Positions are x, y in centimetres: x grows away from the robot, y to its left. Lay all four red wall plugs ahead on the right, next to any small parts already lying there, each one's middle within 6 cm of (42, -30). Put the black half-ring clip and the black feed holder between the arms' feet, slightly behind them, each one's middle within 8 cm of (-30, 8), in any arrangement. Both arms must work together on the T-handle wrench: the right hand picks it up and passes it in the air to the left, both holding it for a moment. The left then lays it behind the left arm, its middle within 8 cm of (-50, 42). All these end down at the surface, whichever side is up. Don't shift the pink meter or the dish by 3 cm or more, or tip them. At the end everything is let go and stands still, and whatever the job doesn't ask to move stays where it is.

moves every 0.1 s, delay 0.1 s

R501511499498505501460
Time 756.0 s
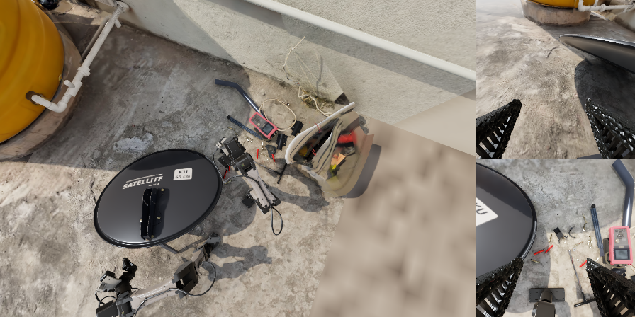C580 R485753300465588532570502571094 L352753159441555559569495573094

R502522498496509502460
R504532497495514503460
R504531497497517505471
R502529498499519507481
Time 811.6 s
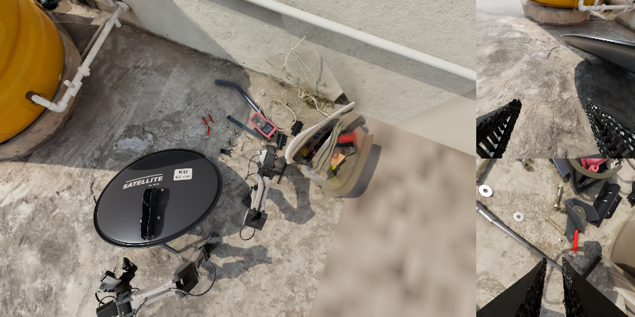C580 R546809295511592538594478525025 L352753159441555559569495573094

R538493507507496494500
R530492509507496494500
R520497513508496495500
R513501516508496496500
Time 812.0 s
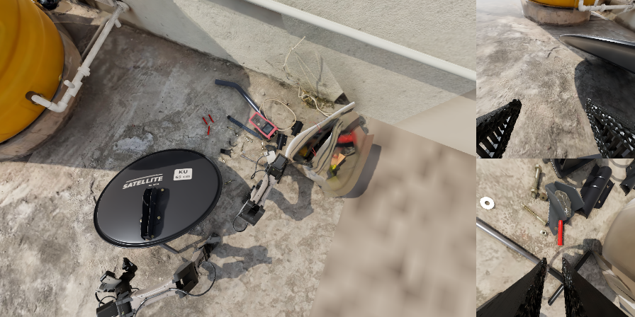C580 R557811294513592538594477525025 L352753159441555559569495573094

R510505515507498496500
R509507512506499497500
R507506507505500498500
R505506506504500498500
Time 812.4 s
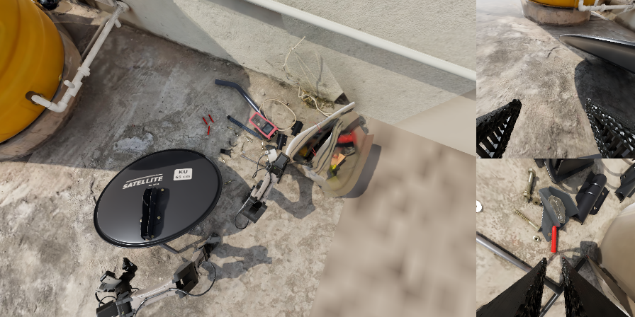C580 R559813298513590541593475527025 L352753159441555559569495573094

R505506505504501498500
R504508504504501499500
R503507503503501499500
R503509502
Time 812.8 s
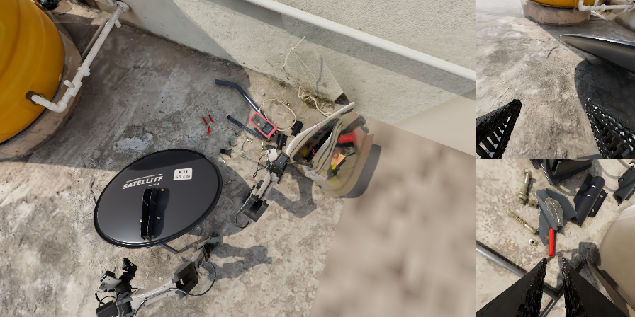C580 R560814300514589543592473527025 L352753159441555559569495573094

R503510502
R503509501
R503507499
R503506498
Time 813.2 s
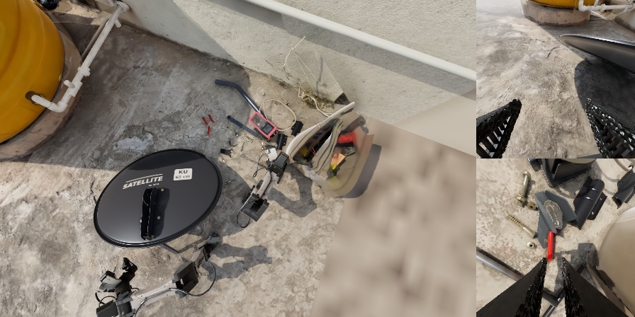C580 R560815301514589544592472527025 L352753159441555559569495573094

R503505497
R503505497
R503505497
R503505497
R503505497
R502505496
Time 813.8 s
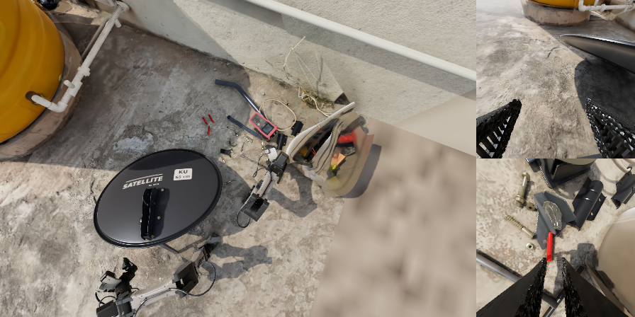C580 R561815302515588545592471527025 L352753159441555559569495573094

R501504495
R500504495
R500504495
R500503495
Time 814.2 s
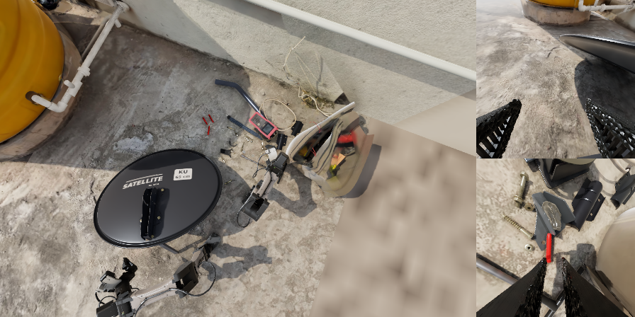C580 R561816302515588546592470527025 L352753159441555559569495573094

R500503495
R500503495
R501510493493505498500
R502515492489508496500
R503517492487509494500
R500500500500500500500
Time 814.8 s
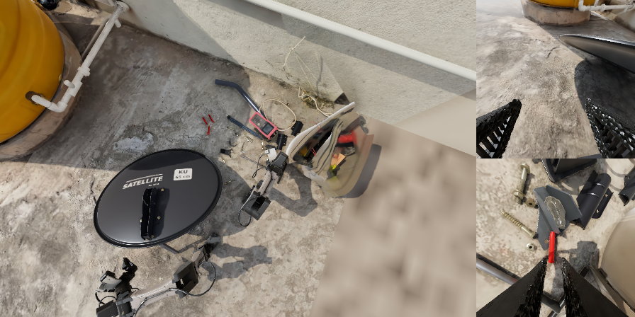C580 R560819301515589542592472527025 L352753159441555559569495573094

R500500500500500500500
R500491504505498499500
R501491504504499499500
R502491504504499498500
